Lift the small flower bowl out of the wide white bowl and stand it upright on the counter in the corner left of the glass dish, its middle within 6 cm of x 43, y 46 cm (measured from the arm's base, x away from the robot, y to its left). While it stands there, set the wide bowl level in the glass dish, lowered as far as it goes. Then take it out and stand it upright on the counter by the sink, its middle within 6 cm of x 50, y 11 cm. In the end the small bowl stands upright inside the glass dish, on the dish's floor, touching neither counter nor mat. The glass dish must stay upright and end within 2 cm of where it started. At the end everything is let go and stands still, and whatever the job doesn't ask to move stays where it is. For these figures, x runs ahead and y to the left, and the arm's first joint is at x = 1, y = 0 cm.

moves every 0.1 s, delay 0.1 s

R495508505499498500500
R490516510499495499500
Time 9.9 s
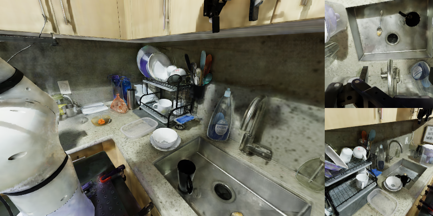C525 R543492342518598494451514586089e427456294

R483526517498492499494
R479532520498490498494
R475534520498489497491
R473535519498489496500
R473535517497488495493
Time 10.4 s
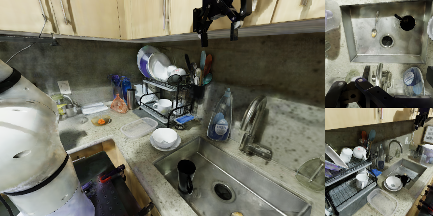C525 R537503350518598494443516580080e425456292

R473535516497488495500
R473535516497488495494
R474535516497488495500
R475535515497488495493
R475534515498488495500
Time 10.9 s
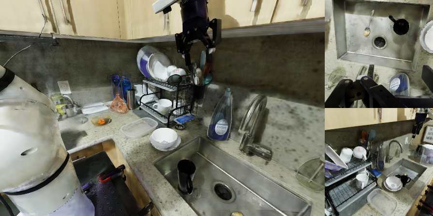C525 R528516359521598493433520571073e420457289

R476534516498488495494
R476534516498488495500
R476533516498488495493
R476533516497488495500
R477533516497488495493
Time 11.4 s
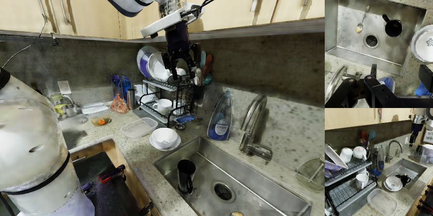C525 R519529368524597493424523561062e418458287

R477533516498488495500
R478533517498489495493
R478533517498489495500
R478532517498489495494
R478533519498489495500
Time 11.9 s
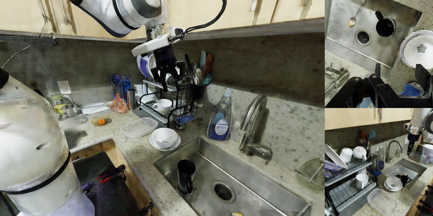C525 R510542375527596493417527548055e418458288

R479534520498490495493
R480535521498490496500
R480535521498490496493
R481535522498490496500
R480535522498491496494
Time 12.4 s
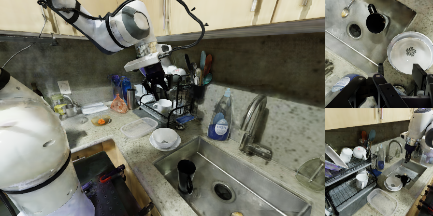C525 R501555383531595494412531535044e420457290

R480535523498491496500
R480536523498490497494
R480536523498490497500
R480536523498490497493
R480536524499490497500
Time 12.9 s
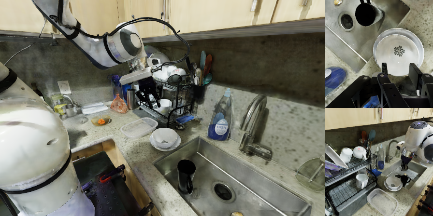C525 R493568392534594495409534522037e424456297

R480536524499490497494
R480537524499491497500
R483539522499492498494
R487542521499492498500
R493530515499495499500
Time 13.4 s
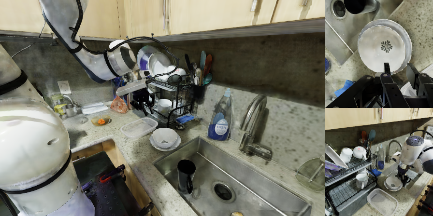C525 R485582399538593497408538509028e430455307

R499529513500496499500
R504526513
R506526512501498499500
R505520510
R506517509
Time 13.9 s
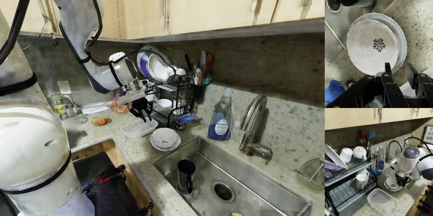C525 R484592402538592497408538504028e437456316

R507514508
R507512507
R507511506
R506510505
R506510505
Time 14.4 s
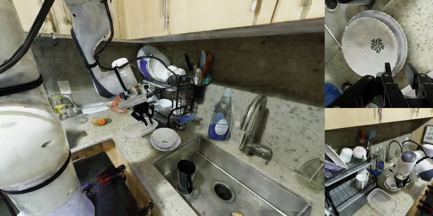C525 R485597402538592497408538503028e441457320

R506509505502499499500
R506509505
R505506504
R505503504
R504501504
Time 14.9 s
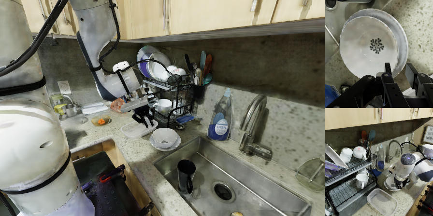C525 R486600403538592497408539502028e444458323

R504499504
R504499503
R504499503
R503500502
R502500501
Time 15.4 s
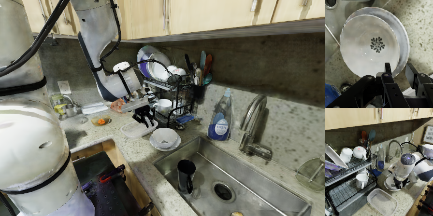C525 R487600403539592498408539503028e445458323

hold
hold
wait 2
R500507499
R500514497
R502524494
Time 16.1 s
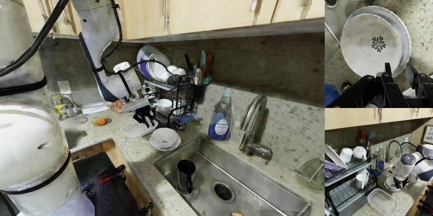C525 R487601403539592499408539503028e446459324

R503530493
R503531492
R503523495
R505519498
R507515500
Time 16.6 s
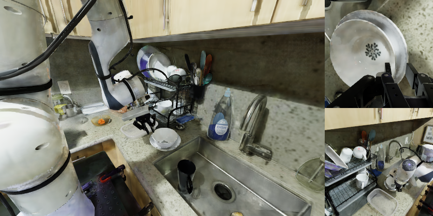C525 R488610401539592499408539503028e452461329

R508513501
R508513500
R507512500
R507511500
R507510500
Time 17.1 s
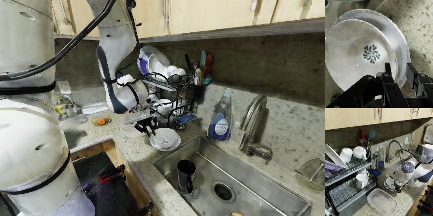C525 R489614401539592499408539503028e455464332

R507510500
R505507500
R504504499
R503502499
R503501499
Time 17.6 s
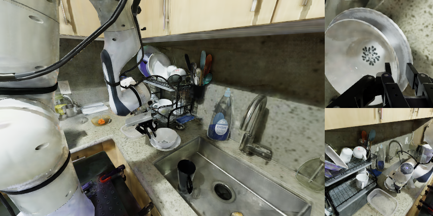C525 R490617401539592499408539503028e458465334

R503501498
R503501498
R503501498
R501501499
hold
R498499502
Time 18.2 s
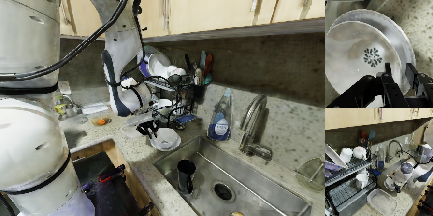C525 R491617401539592499408539504028e458465334

R498499501
hold
hold
hold
hold
R500500499500501500472
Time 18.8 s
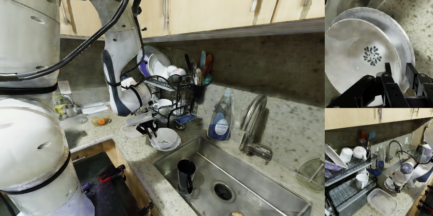C525 R491617401539592499408539503028e458465334

R500500499500501500472
R500500499500501500474
R500500499500501500483
R500500499500501500493
hold
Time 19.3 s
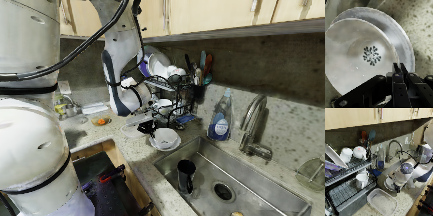C525 R491617401539592499408539503004e458465334

hold
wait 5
R500493499
R500487499
R500471499
R500455499
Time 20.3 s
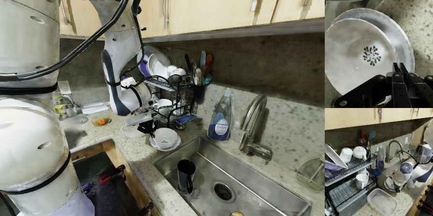C525 R491617401538593498408538506004e457465333

R495443503499495498496
R491435505499493497496
R482445510499490496496
R474458514499487496496
R468474518499486496496
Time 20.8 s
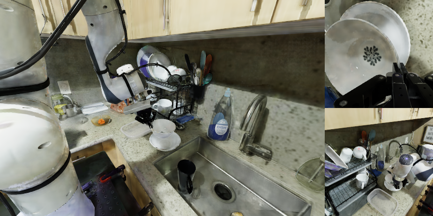C525 R487602406536593500407536503004e447460326

R465485521498485497496
R464490523498486498496
R466491527498486498496
R466492531498486498496
R466493534498485498496
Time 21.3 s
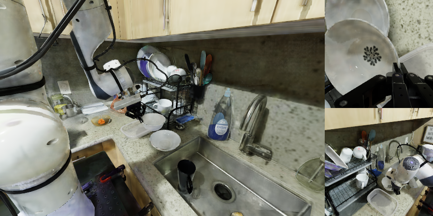C525 R472598413537593506408538489004e442459325

R466495536498485499496
R466496537498485499496
R466496537498485498496
R466496538498485498496
R466496538499485498496
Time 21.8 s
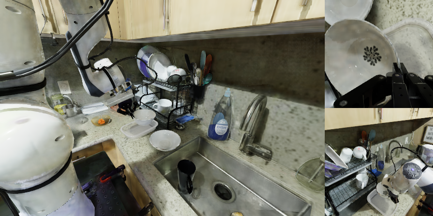C525 R456598424535593512411537474004e442460330

R466496539499484498496
R466497539499484498496
R466497539499484497496
R465497540499485497496
R465496540500485497496
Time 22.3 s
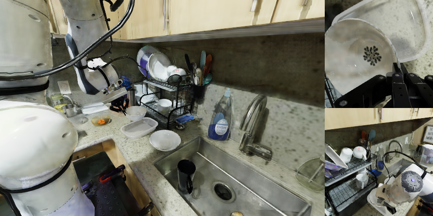C525 R443598434533593517415537462004e442463336

R464496541500485498496
R465496541500485498496
R465499541499485498496
R465502540499485498496
R470514537500486498496
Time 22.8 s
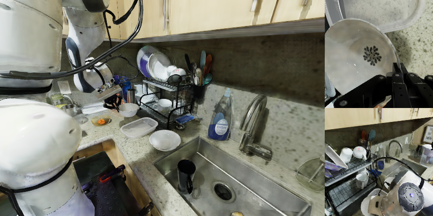C525 R428598445530593521422537449004e443467344

R474524533500488498496
R485532526500491498496
R494534520500495498496
R499531517501497498496
R501519515502498498496
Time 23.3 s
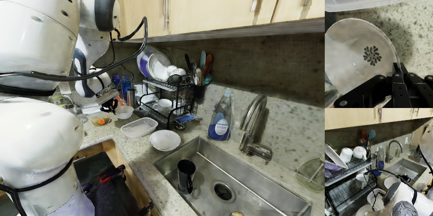C525 R420610451528593523429536440004e444475355

R501513514502498498496
R500509514503499499496
R500507513503499499496
R500507512503499499496
R500506512503498499496
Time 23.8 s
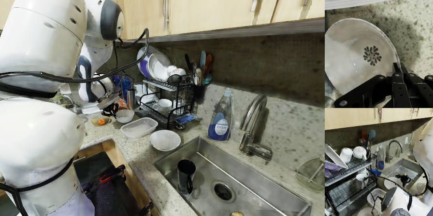C525 R420616452529593522429537440004e445479359

R500506512503498499496
R500506512503498499496
R499506512503498500496
R499503512503499500496
R499502511503499500496
